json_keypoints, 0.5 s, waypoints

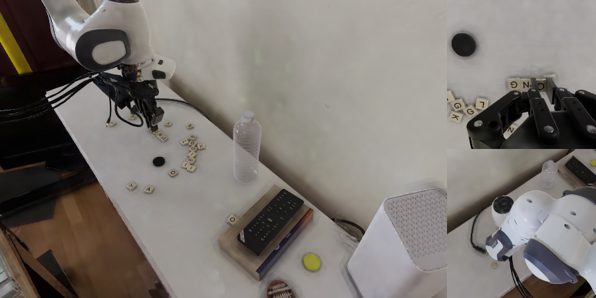R 497 18 36, -1 1 -100, 8 100 0, 18. Camera 177 -588 575, 51 50 -70, 69 -73 -3
{"arm": {"points": [498.0, 17.2, 155.7, 495.6, -0.8, 35.6, 498.7, 36.6, 35.8]}}

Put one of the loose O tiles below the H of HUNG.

{"arm": {"points": [482.2, 32.9, 152.1, 481.6, 23.0, 32.1, 481.9, 43.0, 32.1]}}
